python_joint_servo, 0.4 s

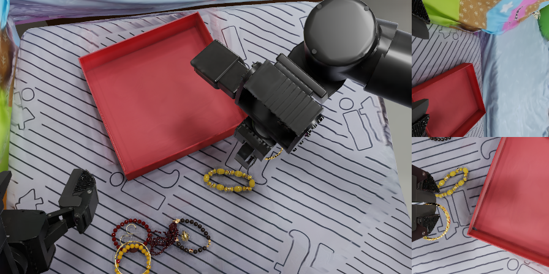R joints -61 -29 73 -87 -130 70 -70, 380 -81 94, 6 3 -100, 58 -81 1, 3. L joints 21 15 18 -160 48 80 18, 367 220 234, 78 -13 -61, -15 -99 2, 82. Camera 160 40 869, 31 -6 -95, -18 -98 0
right.servo_j([-1.056, -0.512, 1.280, -1.523, -2.266, 1.215, -1.220])
right.gripper.move(0.003)
left.servo_j([0.371, 0.270, 0.310, -2.795, 0.830, 1.395, 0.322])
left.gripper.move(0.082)

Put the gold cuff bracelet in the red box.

right.servo_j([-1.213, -0.159, 1.305, -0.992, -1.840, 1.298, -0.756])
right.gripper.move(0.000)
